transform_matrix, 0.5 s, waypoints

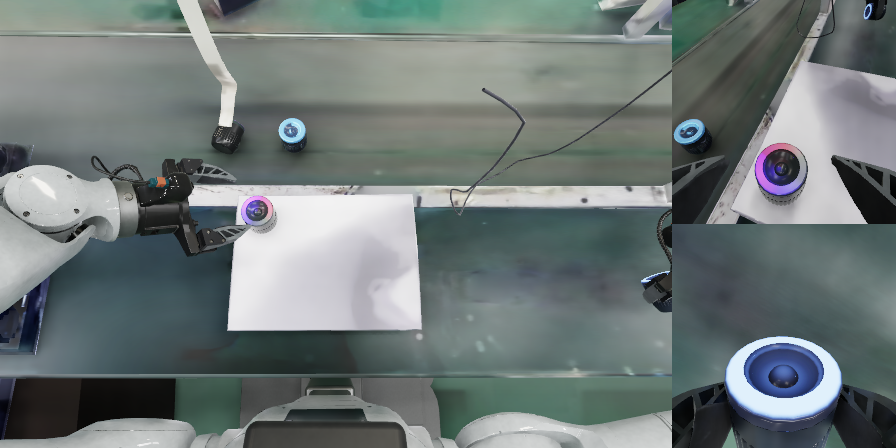R 238 -639 69, -30 -7 -95, 39 -92 -5, 57. L 354 154 230, 27 -72 -64, -94 -35 -1, 78. Camera 150 -7 847, 27 0 -96, 1 -100 0
right matrix: 0.871 0.392 -0.296 0.238 0.389 -0.919 -0.072 -0.639 -0.300 -0.052 -0.952 0.069; gripper: 0.057
left matrix: 0.219 -0.938 0.269 0.354 -0.605 -0.347 -0.717 0.154 0.766 -0.005 -0.643 0.230; gripper: 0.078

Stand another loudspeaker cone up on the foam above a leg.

right matrix: 0.615 0.768 -0.178 0.306 0.786 -0.576 0.225 -0.478 0.070 -0.278 -0.958 0.069; gripper: 0.017
left matrix: 0.224 -0.938 0.266 0.354 -0.604 -0.348 -0.717 0.154 0.765 0.000 -0.644 0.230; gripper: 0.079
